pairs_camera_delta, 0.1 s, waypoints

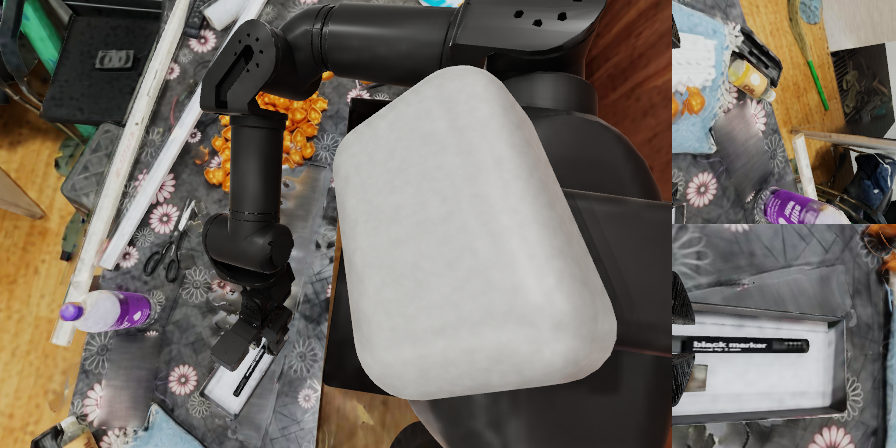R -156 266 809, -18 65 74, -87 -46 19, 20. L -270 502 548, -70 -29 66, 52 -83 18, 92. Camera 900, 0 -23 -97

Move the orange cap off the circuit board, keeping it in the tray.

R: position x=+6 y=-81 z=-49 rotation rx=-0.2 ry=+0.0 rz=+0.3 grip=+13
